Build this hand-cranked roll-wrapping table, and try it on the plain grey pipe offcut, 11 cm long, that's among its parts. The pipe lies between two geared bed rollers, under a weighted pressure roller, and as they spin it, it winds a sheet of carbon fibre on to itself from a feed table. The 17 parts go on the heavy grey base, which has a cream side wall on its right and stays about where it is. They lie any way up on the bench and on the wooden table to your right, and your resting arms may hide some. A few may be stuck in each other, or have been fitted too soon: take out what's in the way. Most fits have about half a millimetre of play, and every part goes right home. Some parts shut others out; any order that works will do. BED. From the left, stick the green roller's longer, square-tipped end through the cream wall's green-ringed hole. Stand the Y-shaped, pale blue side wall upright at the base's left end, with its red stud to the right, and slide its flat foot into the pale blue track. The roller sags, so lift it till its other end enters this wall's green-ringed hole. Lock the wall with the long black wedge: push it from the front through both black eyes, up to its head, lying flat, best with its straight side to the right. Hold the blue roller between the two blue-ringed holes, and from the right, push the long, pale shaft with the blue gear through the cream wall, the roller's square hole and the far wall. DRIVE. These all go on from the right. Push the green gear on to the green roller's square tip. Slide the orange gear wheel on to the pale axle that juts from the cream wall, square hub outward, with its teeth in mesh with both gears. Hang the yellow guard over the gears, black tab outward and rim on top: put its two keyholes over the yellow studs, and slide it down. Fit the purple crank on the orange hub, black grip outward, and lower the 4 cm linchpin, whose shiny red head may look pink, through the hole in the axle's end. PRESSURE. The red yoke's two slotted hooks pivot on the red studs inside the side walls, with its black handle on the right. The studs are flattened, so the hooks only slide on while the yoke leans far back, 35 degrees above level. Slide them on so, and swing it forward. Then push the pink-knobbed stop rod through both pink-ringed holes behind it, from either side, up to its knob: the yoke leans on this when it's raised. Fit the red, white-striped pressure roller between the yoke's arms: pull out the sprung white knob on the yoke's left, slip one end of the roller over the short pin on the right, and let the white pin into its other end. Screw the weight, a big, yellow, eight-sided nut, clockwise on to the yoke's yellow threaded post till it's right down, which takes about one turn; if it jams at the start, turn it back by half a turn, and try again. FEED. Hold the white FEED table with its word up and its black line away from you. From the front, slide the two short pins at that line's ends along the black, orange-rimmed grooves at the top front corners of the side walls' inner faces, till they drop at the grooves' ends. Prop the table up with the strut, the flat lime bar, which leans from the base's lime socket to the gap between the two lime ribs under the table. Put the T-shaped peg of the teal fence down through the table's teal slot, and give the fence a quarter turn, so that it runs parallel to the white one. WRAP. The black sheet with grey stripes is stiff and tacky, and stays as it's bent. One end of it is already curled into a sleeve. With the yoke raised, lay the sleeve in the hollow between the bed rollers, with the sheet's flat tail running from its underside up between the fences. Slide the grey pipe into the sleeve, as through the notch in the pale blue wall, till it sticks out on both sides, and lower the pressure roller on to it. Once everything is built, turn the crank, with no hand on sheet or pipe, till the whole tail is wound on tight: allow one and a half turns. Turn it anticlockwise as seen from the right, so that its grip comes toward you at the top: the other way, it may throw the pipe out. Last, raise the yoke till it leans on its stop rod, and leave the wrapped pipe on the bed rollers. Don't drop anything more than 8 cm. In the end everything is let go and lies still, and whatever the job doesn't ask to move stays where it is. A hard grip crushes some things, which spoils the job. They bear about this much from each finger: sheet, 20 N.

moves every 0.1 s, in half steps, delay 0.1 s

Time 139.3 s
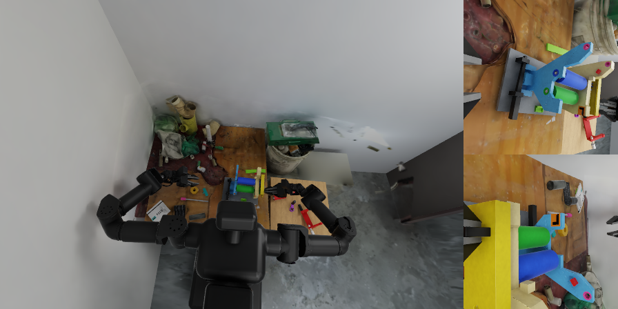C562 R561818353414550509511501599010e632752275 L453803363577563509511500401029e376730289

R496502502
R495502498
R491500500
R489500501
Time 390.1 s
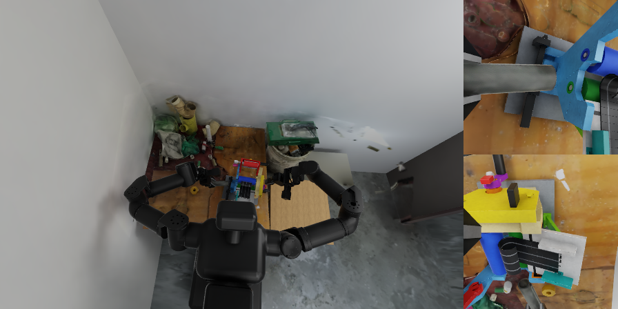C562 R560799360439579510423438514000e631720297 L482817367539592500501499400032e395748322

L577438491505520524490
L552464489503514512490
L524490500503506501490
L506506504
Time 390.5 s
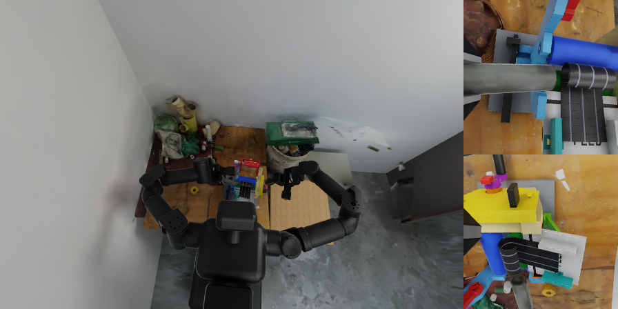C562 R560799360439579510423438514000e631720297 L492810366529596498492501400032e407747335

L510506502
L510506502
L507504501
L503502501
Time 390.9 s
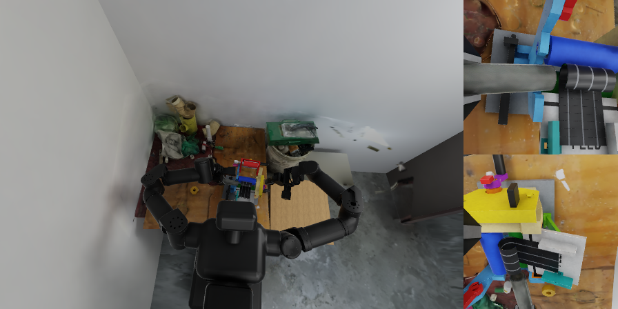C562 R560799360439579510423438514000e631720298 L494811367529596498492501400032e408748336

hold
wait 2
R475516503498500490500 L501500502
R450532506497500479500 L503500503
R446528498496496482500 L503500501
